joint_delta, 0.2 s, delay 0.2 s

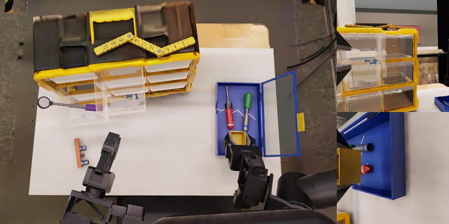R joints -48 -45 128 -113 99 36 69, 246 -159 91, 62 -2 -78, 5 100 2, 46. L joints -120 170 -176 -126 -88 -12 21, 229 183 252, 95 -28 -14, -13 4 -99, 21. Camera 164 49 975, 18 0 -98, -1 -100 0

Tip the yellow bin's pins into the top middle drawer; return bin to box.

R563550491631496534443490 L500500500500500500500501
